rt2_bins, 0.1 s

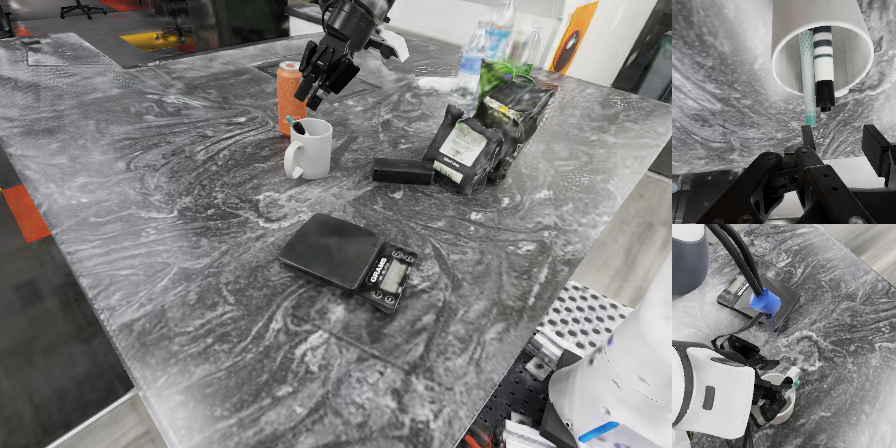R 630 -34 158, 19 56 -80, -94 35 2, 40. Camera 221 469 420, 41 -64 -65, -81 -59 6

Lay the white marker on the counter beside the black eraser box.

0 128 128 128 128 128 128 137
